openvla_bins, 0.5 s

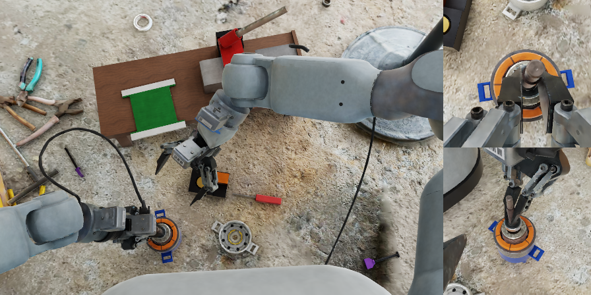R -104 91 940, -52 73 45, -75 -64 18, 100. L -144 195 1023, 51 22 83, 5 95 -29, 12. Camera 1197, 0 -29 -96

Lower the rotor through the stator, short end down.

128 128 128 128 128 128 255 128 129 130 128 128 128 0
